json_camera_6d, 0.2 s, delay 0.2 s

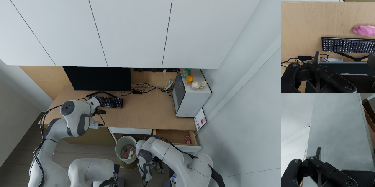R 270 578 1140, 75 -66 -1, 4 3 100, 88. L -318 144 843, 5 23 97, -100 -5 6, 87. Camera 1111, -2 -66 -75
{"right": {"position": [0.270, 0.578, 1.140], "rotation": [0.656, 0.753, -0.047, 0.042, 0.026, 0.999], "gripper": 0.088}, "left": {"position": [-0.318, 0.144, 0.843], "rotation": [-0.064, 0.972, -0.224, -0.997, -0.051, 0.064], "gripper": 0.087}}

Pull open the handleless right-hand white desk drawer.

{"right": {"position": [0.260, 0.613, 1.086], "rotation": [0.675, 0.737, -0.040, 0.052, 0.006, 0.999], "gripper": 0.087}, "left": {"position": [-0.318, 0.144, 0.843], "rotation": [-0.064, 0.972, -0.224, -0.997, -0.051, 0.064], "gripper": 0.087}}
